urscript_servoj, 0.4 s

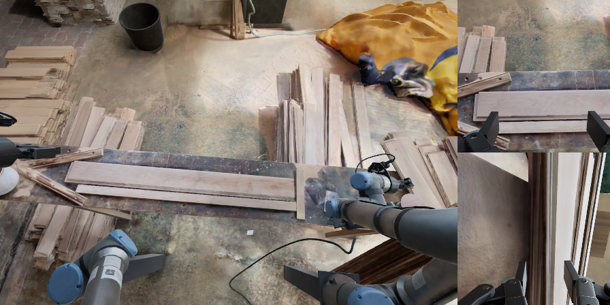R joints -83 -118 -136 -21 26 -2, 446 -799 43, 8 -90 -43, 14 -42 90, 40. L joints -46 -54 -110 -85 71 41, 375 539 414, 47 -1 -88, -3 -100 0, 87. Camera 154 -26 1013, 38 3 -92, 7 -100 0
servoj([-1.4402, -2.0520, -2.3649, -0.3616, 0.4504, -0.0419]) # right
rq_move(139) # right
servoj([-0.8011, -0.9503, -1.9224, -1.4860, 1.2350, 0.7230]) # left
rq_move(1) # left

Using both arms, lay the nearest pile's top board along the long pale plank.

servoj([-1.5001, -2.1094, -2.3268, -0.2178, 0.4500, -0.1795]) # right
